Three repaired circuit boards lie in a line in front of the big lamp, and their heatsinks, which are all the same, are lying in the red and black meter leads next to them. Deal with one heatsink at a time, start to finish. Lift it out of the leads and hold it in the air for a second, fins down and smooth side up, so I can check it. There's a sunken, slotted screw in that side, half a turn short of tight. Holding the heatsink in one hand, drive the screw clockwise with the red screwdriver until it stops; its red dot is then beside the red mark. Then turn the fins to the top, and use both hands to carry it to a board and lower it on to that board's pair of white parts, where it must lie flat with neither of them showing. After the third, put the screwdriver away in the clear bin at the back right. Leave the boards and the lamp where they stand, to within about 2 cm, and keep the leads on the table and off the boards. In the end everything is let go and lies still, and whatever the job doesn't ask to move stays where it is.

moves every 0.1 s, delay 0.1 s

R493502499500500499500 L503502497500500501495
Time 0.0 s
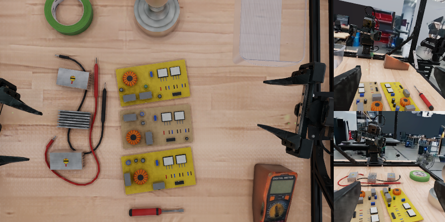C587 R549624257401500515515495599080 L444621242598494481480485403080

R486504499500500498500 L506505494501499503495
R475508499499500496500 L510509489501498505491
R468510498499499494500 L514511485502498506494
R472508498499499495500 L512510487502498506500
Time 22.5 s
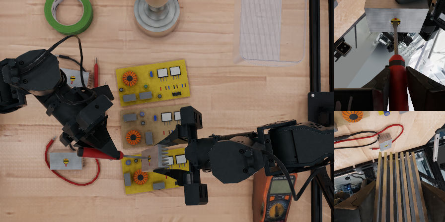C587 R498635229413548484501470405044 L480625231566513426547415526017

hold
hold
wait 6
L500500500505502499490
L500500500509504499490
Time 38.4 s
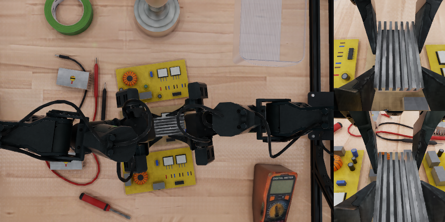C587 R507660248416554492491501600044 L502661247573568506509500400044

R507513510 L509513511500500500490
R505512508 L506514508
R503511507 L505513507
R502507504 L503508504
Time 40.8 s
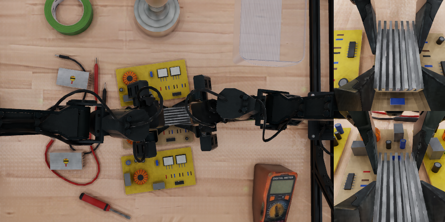C587 R509669252415552492491501600055 L506671251573568506509499400055

hold
R502499501 L499496500
R501495500 L498491500
R502490500 L493483500
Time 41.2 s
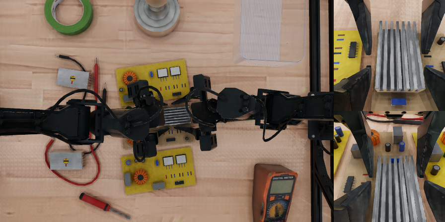C587 R510668252415552492491502600057 L505670251573569506509499400057

R504487499 L489478501
R505482499500500502500 L478482506500502501500
R505479498500500503500 L469487510500503502500
R503486499 L478495506
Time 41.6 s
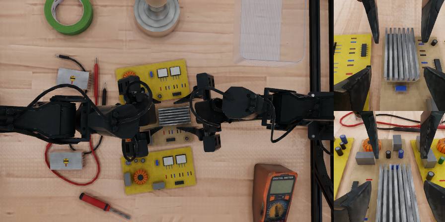C587 R511661251414550492491501600057 L497662253572569505507500400057

R502488497501499503500 L479498507500502501500
R502483495502499506500 L472499509500503501500
R502483495502499506500 L470499511500503501500
R502483493502498507500 L470499510500503502500
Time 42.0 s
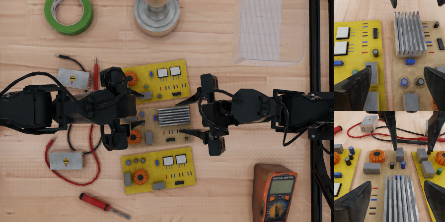C587 R512656250411545491490499599057 L488661257571570503504500400057

R502480493502498508500 L467499511500503502500
R501481493502498508500 L471499510500503502500
R501482493502499508500 L471499510500503502500
R502481492502499509500 L468499511500503502500
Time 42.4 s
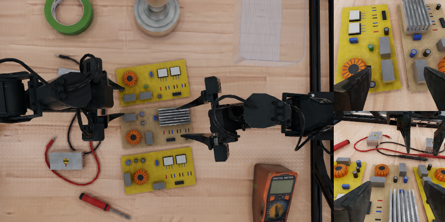C587 R512648247407536490487496599057 L476660261570572500500500400057

R502481493502499509500 L470500510500503501500
R501482493502498509505 L470499509500503501505
R501480492502498509505 L468498511500503502505
R501481493502499508500 L470499511500503502500
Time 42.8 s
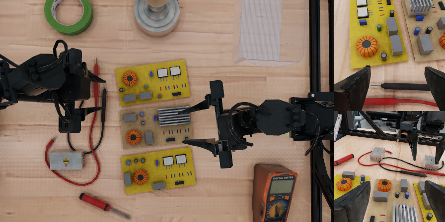C587 R512640244404523488486491599061 L463660266568573497496499400061

R502481493502499509500 L471499510500503501500
R502480492503498510500 L467500510500503502500
R501481493502498509500 L470499509500503502500
R501481493502499508500 L470499509500504502500
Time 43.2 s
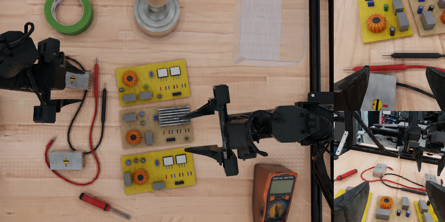C587 R512633241402512487485486598062 L451659270566575494492499400062

R502481492502499508500 L468499511500503501500
R502482493502499508500 L470500510500503501500
R501487495502499506500 L476500508500503501500
R501490496501499505500 L480499506
